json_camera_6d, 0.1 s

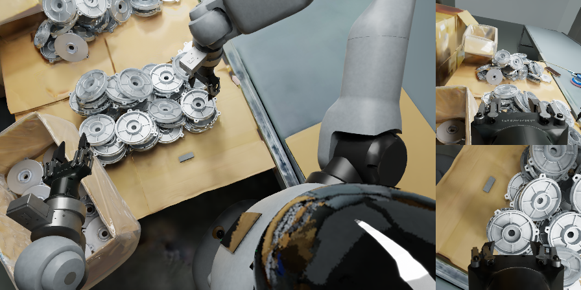R -53 -161 947, -14 36 92, -77 -62 12, 66. L -323 -11 681, -21 -70 69, 92 -38 -10, 51. Camera 1026, 0 -31 -95
{"right": {"position": [-0.053, -0.161, 0.947], "rotation": [-0.618, 0.696, -0.365, -0.773, -0.622, 0.125], "gripper": 0.066}, "left": {"position": [-0.323, -0.011, 0.681], "rotation": [-0.326, -0.611, -0.721, 0.921, -0.378, -0.096], "gripper": 0.051}}

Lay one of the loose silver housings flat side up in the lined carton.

{"right": {"position": [-0.056, -0.160, 0.947], "rotation": [-0.618, 0.697, -0.364, -0.774, -0.621, 0.123], "gripper": 0.066}, "left": {"position": [-0.324, -0.013, 0.682], "rotation": [-0.328, -0.613, -0.718, 0.920, -0.379, -0.097], "gripper": 0.051}}
